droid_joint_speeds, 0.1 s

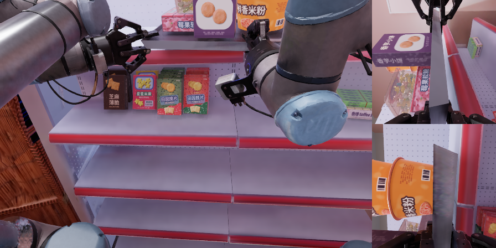R joints 115 -126 110 14 107 -271, 322 -66 638, 99 15 4, 5 -2 -100, 23. L joints 83 -115 105 7 139 -269, 373 162 638, 55 -83 4, 5 -1 -100, 23. Camera -246 13 790, 83 11 -55, 10 -99 -5

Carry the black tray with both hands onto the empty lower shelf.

[0.08, -0.06, 0.00, 0.04, 0.09, -0.01, 1.00, -0.02, -0.08, 0.03, 0.06, 0.02, 0.00, 1.00]
